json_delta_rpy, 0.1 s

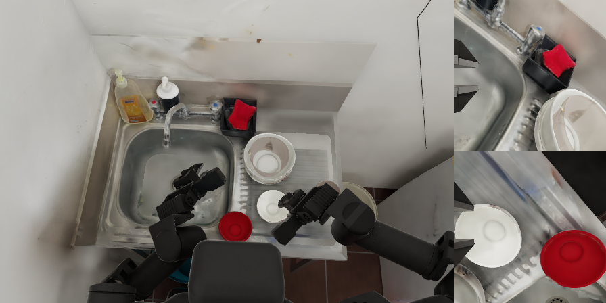R 336 -158 235, 18 23 -96, 64 71 29, 32. L 429 108 261, 73 -21 -65, -62 -61 -50, 20. Camera 43 15 1332, 39 2 -92, 6 -100 1

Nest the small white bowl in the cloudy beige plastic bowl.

{"right": {"position": {"x": -6.4, "y": -4.3, "z": -3.2}, "rotation": {"roll": -0.1, "pitch": 0.1, "yaw": -0.1}}, "left": {"grip": 0.20}}
